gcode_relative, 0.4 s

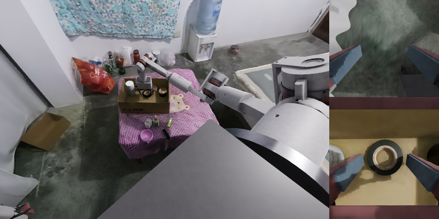R 723 -445 17, 26 -23 -94, -68 -73 -1, 74. L 536 386 -43, 2 -2 -100, -1 -100 2, 78. Base. Head -42 51. Camera 99 -38 781, 46 -41 -79, -67 -74 0

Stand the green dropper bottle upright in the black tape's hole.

T1 G91 G1 X-6.3 Y7.5 Z16.6 A-0.3 B0.2 C1.3 S74.2
